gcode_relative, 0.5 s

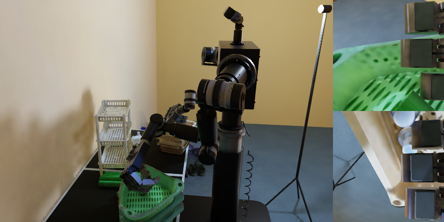R 229 -349 123, -73 -13 -67, -14 99 -3, 15, tips -111 -69 128, -97 -97 124, -67 -106 120, -45 -125 113. L 295 423 186, -73 -13 -67, -19 98 2, 16, tips -113 69 128, -103 105 122, -67 107 121, -45 126 114. Camera 72 1489 920, 13 -93 -34, -99 -14 0

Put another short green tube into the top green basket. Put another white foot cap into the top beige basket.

T1 G91 G1 X-6.3 Y4.4 Z-17.3 A0.0 B0.0 C0.2 S14.4
T2 G91 G1 X-7.1 Y12.5 Z-18.8 A0.7 B0.3 C1.3 S15.3
